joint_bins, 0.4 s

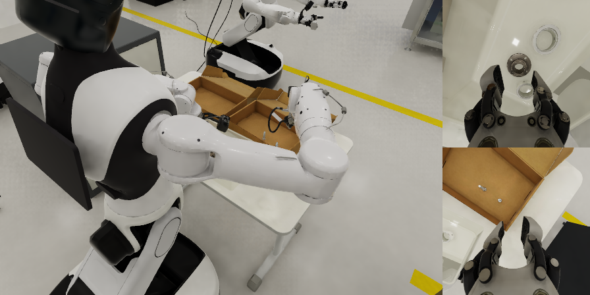R joints -12 -27 5 -95 -8 4 53, 528 -288 175, 46 25 -85, 47 -88 0, 33. L joints 33 -61 -5 -106 31 16 -68, 346 -10 52, 17 -30 -94, -87 -49 0, 54. Camera -307 -582 879, 57 44 -69, 61 -79 0

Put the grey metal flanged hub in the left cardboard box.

128 128 128 128 128 128 128 69 131 125 131 134 131 127 133 113
